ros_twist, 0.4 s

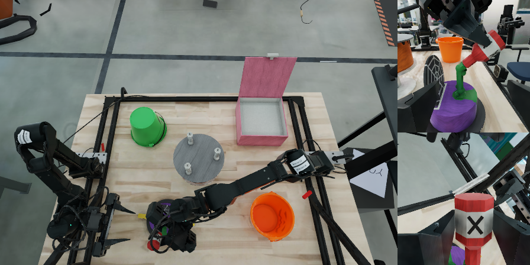R -261 152 178, -49 75 -45, 51 66 54, 36. L -220 246 157, -10 -99 -9, -99 10 0, 74. Camera -254 5 919, 44 1 -90, -1 -100 -2

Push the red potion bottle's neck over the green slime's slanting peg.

right_twist: {linear: {x: 0.007, y: 0.000, z: -0.006}, angular: {x: 0.00, y: 0.00, z: 0.00}}
right_gripper: {position: 0.000}
left_twist: {linear: {x: 0.000, y: 0.000, z: 0.000}, angular: {x: 0.00, y: 0.00, z: 0.00}}
left_gripper: {position: 0.075}
